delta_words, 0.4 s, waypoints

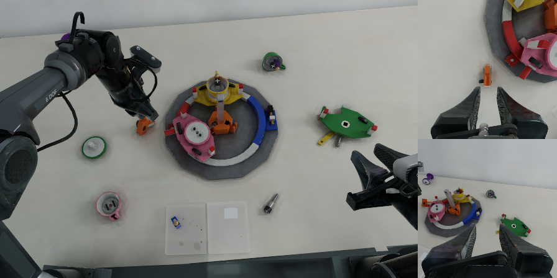R 248 472 192, -28 42 86, 95 2 30, 37. L -188 598 366, 6 100 7, 74 0 -67, 28. Camera 695, -4 90 43, 100 4 0

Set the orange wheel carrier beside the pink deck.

R tipaway 0 close 1 L right 1 down 45 away 3 tipaway 0 open 1
